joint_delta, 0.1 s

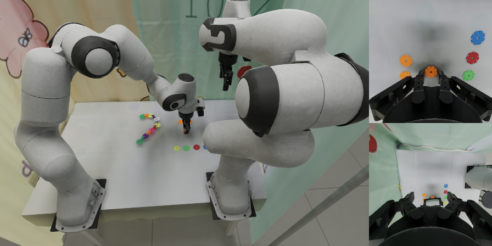R joints 0 -41 -1 -154 0 112 46, 328 -315 308, 0 1 -100, -100 3 0, 85. L joints -47 28 -8 -125 9 152 -21, 318 -150 26, 1 0 -100, -100 -7 -1, 30. Camera -404 -96 863, 67 -4 -74, -7 -100 0

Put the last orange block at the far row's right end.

L507470491495488471508487
